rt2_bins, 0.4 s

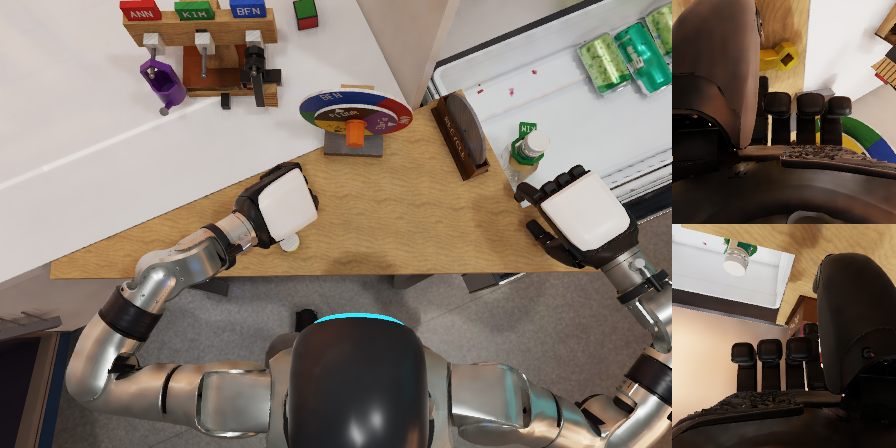R 244 -257 78, 16 57 -81, 73 48 49, 36, tips -65 74 187, -70 128 192, -56 85 122, -74 95 116, -93 101 109. L 269 109 18, 28 -5 -96, -30 94 -14, 32, tips -25 -70 196, -26 -123 202, -29 -83 134, -49 -87 131, -70 -93 128. Camera 81 27 878, 18 0 -98, -1 -100 0

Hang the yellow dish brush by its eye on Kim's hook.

0 128 128 128 128 128 128 162 128 128 128 128 128 128 128 128 128 128 128 128 128 128 128 128 128 122 128 128 129 217 128 123 126 128 134 125 128 128 128 128 128 128 128 128 128
